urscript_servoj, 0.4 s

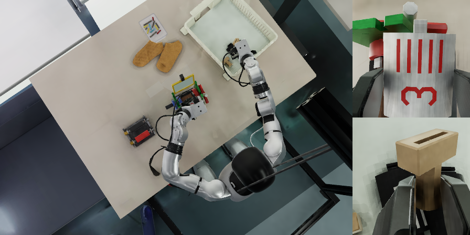R joints -68 -40 2 47 13 56 7, 458 -310 105, 75 -23 -61, -14 -97 20, 16. L joints -90 52 -66 4 -37 28 -49, 341 2 141, 21 -64 -74, -94 8 -34, 50. Camera 188 191 1474, 11 -7 -99, -55 -84 0
servoj([-1.1915, -0.6965, 0.0388, 0.8228, 0.2329, 0.9714, 0.1136]) # right
rq_move(206) # right
servoj([-1.5678, 0.9054, -1.1575, 0.0651, -0.6481, 0.4931, -0.8630]) # left
rq_move(99) # left

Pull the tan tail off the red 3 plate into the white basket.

servoj([-1.2074, -0.7056, 0.0275, 0.8275, 0.2299, 0.9708, 0.1044]) # right
rq_move(254) # right
servoj([-1.5777, 0.9022, -1.1603, 0.0787, -0.6330, 0.4889, -0.8621]) # left
rq_move(137) # left
